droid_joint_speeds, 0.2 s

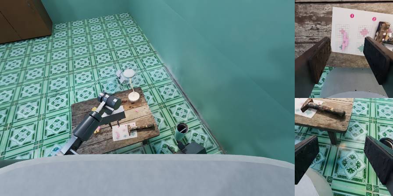R joints 81 -82 -108 -99 17 41 -17, 330 -145 159, 64 37 -68, 50 -86 0, 59. L joints -105 -105 116 -75 7 96 -48, 478 228 115, 0 0 -100, 33 -94 -1, 42. Torso joints 22. Base. Camera 63 3 984, 60 1 -80, 0 -100 -1

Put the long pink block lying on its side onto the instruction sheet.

[0.00, 0.00, 0.00, 0.00, 0.00, 0.00, 0.00, 0.40, 0.00, 0.00, 0.00, 0.00, 0.00, 0.00, 0.00, 0.55, 0.000, 0.048, 0.016, -0.06]
